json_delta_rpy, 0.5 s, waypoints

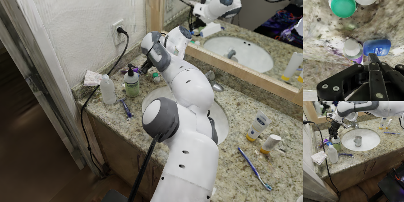R 697 479 53, -11 60 -79, -99 -16 2, 0. Camera 3 -1 813, 55 33 -76, 51 -86 -1

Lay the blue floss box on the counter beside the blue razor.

{"arm": {"position": {"x": -12.6, "y": 44.1, "z": -4.3}, "rotation": {"roll": 2.6, "pitch": -0.5, "yaw": 1.7}, "grip": 0.00}}
